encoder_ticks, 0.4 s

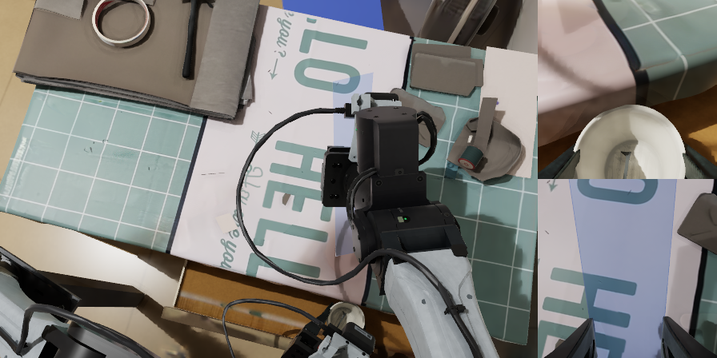R joints 37 111 78 -24 -1 7, 383 -15 97, 43 34 -84, 53 -85 -8, 42. L joints -83 144 87 -18 -60 -71, 205 -124 -33, 88 -1 -48, -3 -100 -3, 52. Camera 163 -23 767, 20 12 -97, 52 -85 0
2473,3306,2936,1770,2042,2128,42,1109,3682,3036,1838,1362,1239,52

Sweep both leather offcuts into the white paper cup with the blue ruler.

2508,3451,3117,1741,2132,2261,30,1078,3612,2905,1871,1346,1190,50
